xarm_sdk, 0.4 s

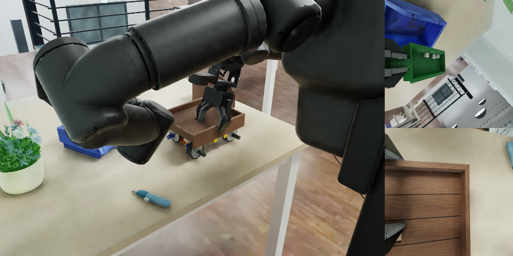R 345 33 80, -2 33 -94, 100 5 0, 84. L 478 307 186, 96 -7 -29, 18 -65 74, 14. Camera -322 627 551, 69 -54 -47, -62 -79 0
right.set_servo_cartesian([345.3, 33.3, 80.5, -179.7, -19.1, 92.8])
right.set_gripper_position(671)
left.set_servo_cartesian([478.0, 307.1, 185.8, 111.2, -37.3, 72.7])
left.set_gripper_position(113)

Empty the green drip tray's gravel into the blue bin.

right.set_servo_cartesian([345.1, 33.5, 80.5, -179.7, -19.2, 92.8])
right.set_gripper_position(557)
left.set_servo_cartesian([478.4, 304.1, 190.5, 106.2, -3.8, 84.7])
left.set_gripper_position(0)
